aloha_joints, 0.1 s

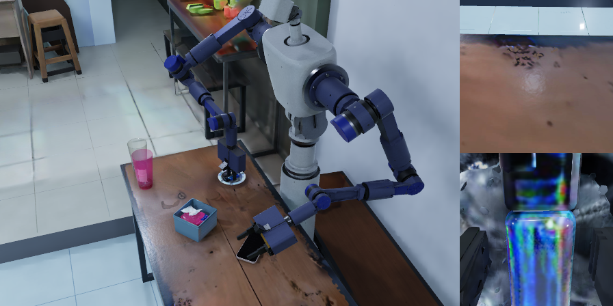R joints -24 83 -11 -100 53 83 84, 215 -126 22, -1 -1 -100, 26 -97 0, 34. L joints 108 94 -80 -121 23 26 -16, 369 425 171, 92 0 -38, 0 -100 0, 82. Camera 804 1474 1305, -28 -78 -56, -94 34 0
[1.893, 1.638, -1.388, -2.117, 0.406, 0.448, -0.281, 1.00, -0.416, 1.443, -0.194, -1.750, 0.922, 1.452, 1.462, 0.41]

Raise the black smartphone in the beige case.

[1.893, 1.638, -1.388, -2.117, 0.406, 0.448, -0.281, 1.00, -0.375, 1.440, -0.165, -1.806, 0.962, 1.501, 1.488, 0.41]
